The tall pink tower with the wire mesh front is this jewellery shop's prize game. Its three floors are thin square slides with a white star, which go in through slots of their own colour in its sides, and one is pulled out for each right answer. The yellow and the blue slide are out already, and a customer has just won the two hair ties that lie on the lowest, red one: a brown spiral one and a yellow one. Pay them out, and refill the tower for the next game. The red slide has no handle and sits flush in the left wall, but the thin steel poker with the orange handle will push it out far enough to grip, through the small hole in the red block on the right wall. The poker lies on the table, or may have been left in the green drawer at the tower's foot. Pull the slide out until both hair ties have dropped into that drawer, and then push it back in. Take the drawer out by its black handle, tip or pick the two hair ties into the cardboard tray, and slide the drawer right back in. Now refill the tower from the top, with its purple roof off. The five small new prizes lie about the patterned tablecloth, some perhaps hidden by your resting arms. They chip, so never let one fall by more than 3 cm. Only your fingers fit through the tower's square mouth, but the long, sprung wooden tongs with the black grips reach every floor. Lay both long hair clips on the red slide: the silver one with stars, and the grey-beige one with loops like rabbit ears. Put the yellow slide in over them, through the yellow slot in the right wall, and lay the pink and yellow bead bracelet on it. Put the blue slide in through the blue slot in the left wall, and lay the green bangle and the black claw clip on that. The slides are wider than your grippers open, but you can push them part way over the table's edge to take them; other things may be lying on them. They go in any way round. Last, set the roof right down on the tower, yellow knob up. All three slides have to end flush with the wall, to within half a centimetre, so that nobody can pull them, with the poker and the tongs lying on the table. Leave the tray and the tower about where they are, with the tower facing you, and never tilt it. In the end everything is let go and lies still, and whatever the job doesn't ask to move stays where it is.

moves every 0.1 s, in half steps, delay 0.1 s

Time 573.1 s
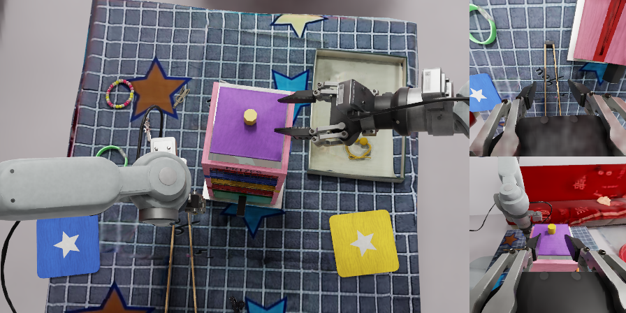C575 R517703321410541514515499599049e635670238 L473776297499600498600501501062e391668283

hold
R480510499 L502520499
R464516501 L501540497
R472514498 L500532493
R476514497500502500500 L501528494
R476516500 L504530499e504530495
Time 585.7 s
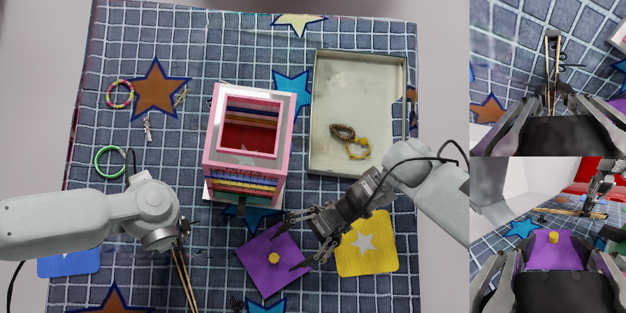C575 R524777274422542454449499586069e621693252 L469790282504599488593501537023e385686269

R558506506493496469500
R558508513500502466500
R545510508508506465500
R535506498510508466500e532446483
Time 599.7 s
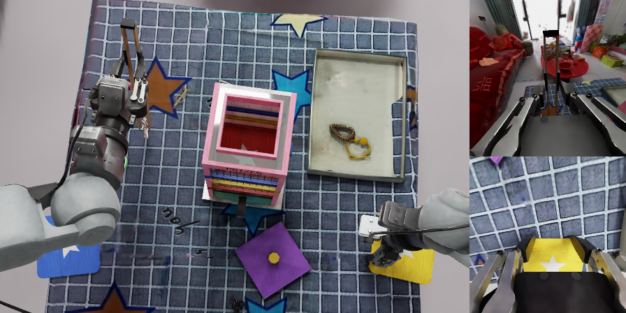C575 R573793283485599505522499597070e638665229 L458717355514537592599502484028e370659256

L554378480498536504490
L552376481501536504490
L551378482499536506490
L551380482498536504490
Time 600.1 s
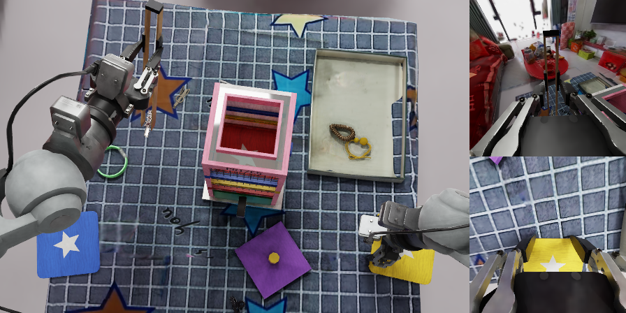C575 R573793283485599505522499597070e638665229 L470696350536543583591504458028e365653244

L551380482501536502490
L549384483503538501490
L548394481502538499490
L545400481502536496490
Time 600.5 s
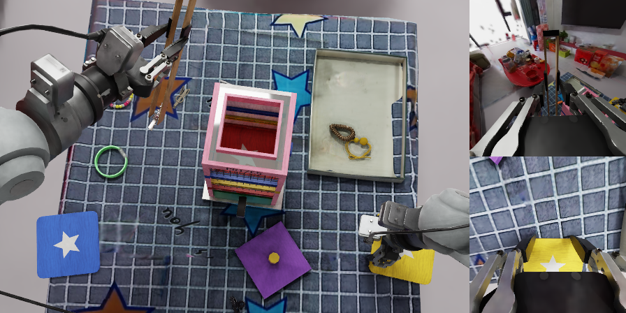C575 R573793283485599505522499597070e638665229 L482675345558545568575504434028e364649241

L547414477504536492490
L546422478505536489490
L544438476503534486490
L542444476505532482490
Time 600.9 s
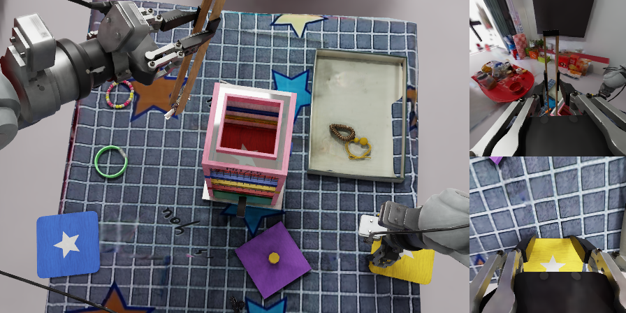C575 R573793283485599505522499597070e638665229 L494657338579538547551500414028e365647245

L541458474505532479490
L536468475504530481490
L521486488502518489490
L518488490503514491490e506512520
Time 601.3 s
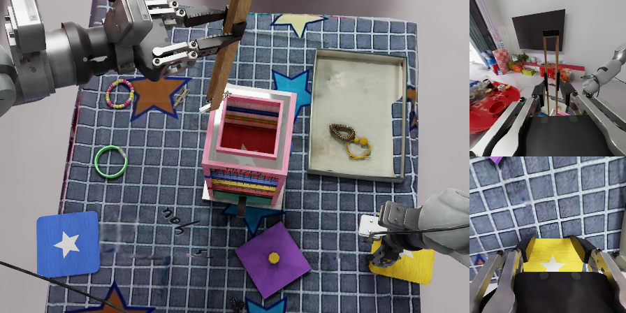C575 R573793283485599505522499597070e638665229 L501651334591527532533498406028e367647249

L522484482501518487490
L522484482501518487490
L514488493502512492490
L513500494503510493490
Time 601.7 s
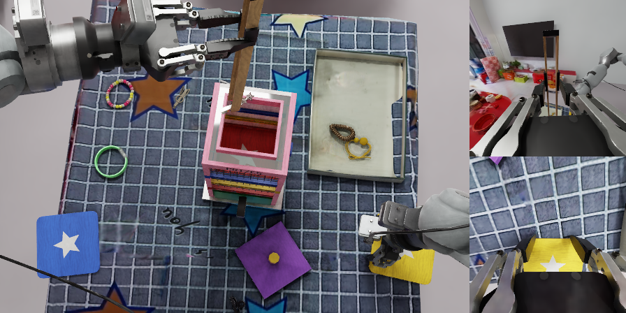C575 R573793283485599505522499597070e638665229 L505648331596519521522498402028e368648253

L510506493501508494490
L509514492499508496490
L507510493501508494490
L508512494499506496490
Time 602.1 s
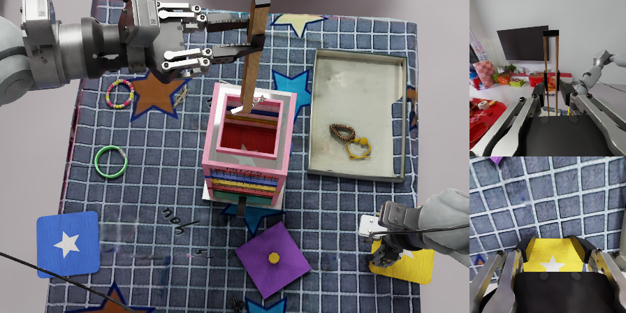C575 R573793283485599505522499597070e638665229 L508649329598515515516498401028e369649255

L508510494499506496490
L507508493501506497490
L503506498
hold
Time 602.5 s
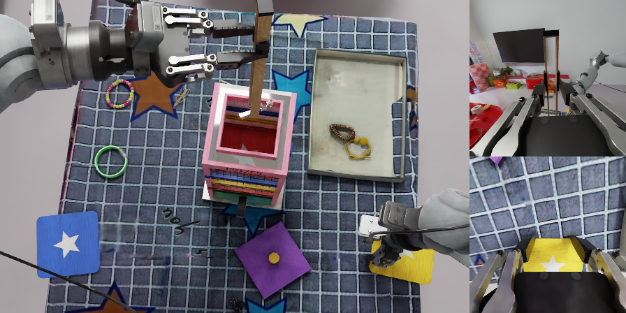C575 R573793283485599505522499597070e638665229 L509651328599513511512498401028e370651257

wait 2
L500528500
L500558500
L499552498
L499550498
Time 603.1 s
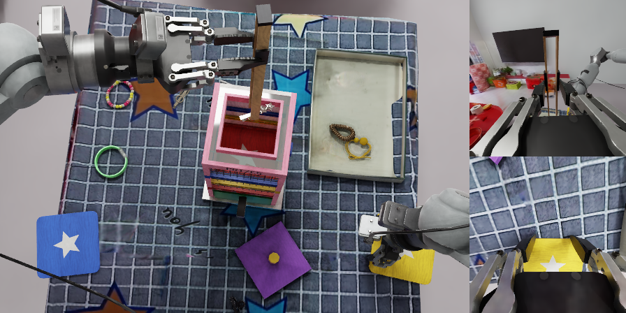C575 R573793283485599505522499597070e638665229 L509657328599513511512498401028e370652257

L499560498
L499550498
L497550502
L495560503
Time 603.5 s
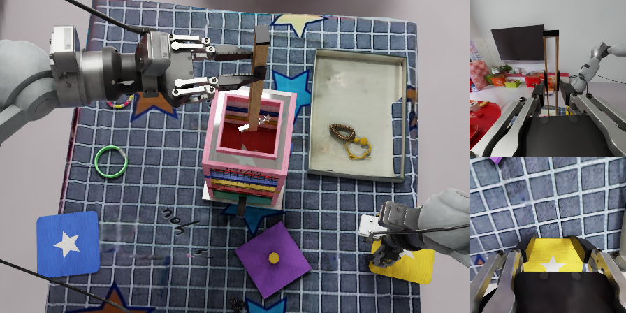C575 R573793283485599505522499597070e638665229 L509667328599512511511499401028e370654257

L496550501e501524497
L494548499e499526496
L491556501
L494548502
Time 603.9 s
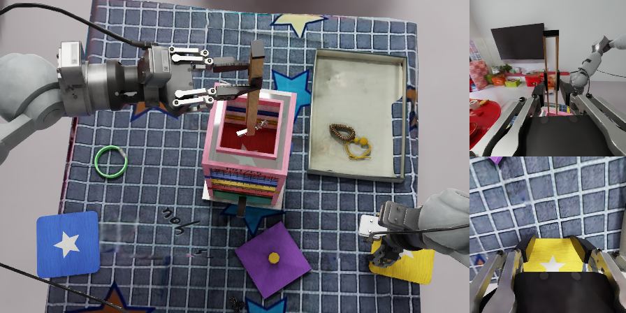C575 R573793283485599505522499597070e638665229 L508680328599512511511499401028e370659257

L494550502
L491558501
L493550500
L494546502
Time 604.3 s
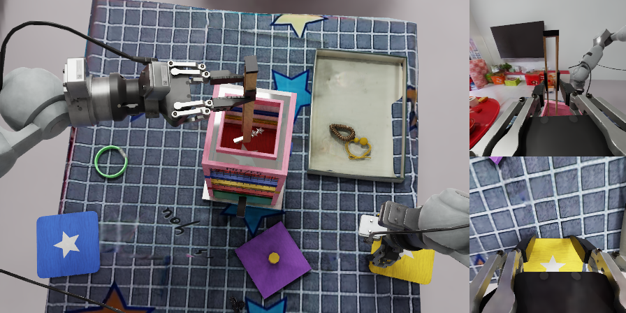C575 R573793283485599505522499597070e638665229 L506689328599513511511498401028e371661258

L494546502
L491552501
L494540502
L496532501
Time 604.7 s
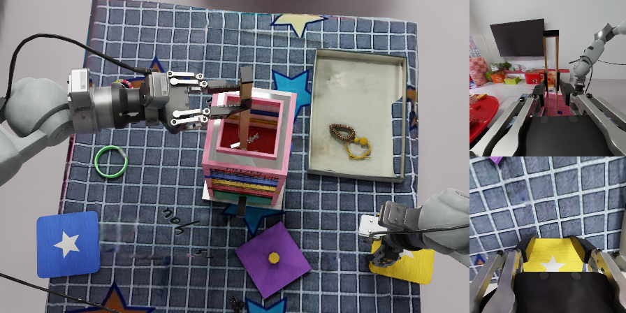C575 R573793283485599505522499597070e638665229 L505698329599512511512498401028e371664258

L497528499e501518497
L497522499e501516497
L498516501
L498512501
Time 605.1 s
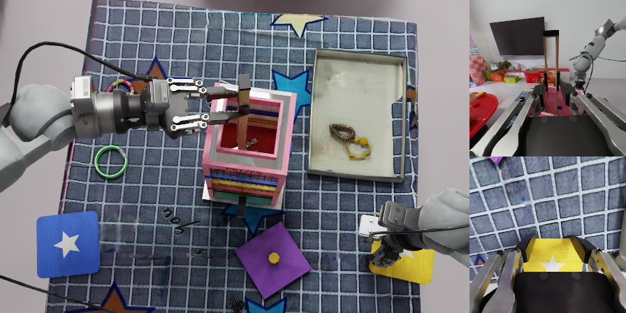C575 R573793283485599505522499597070e638665229 L505703329599513511512498401028e372666259

L498510501
L500512500
L500514500
L500512500
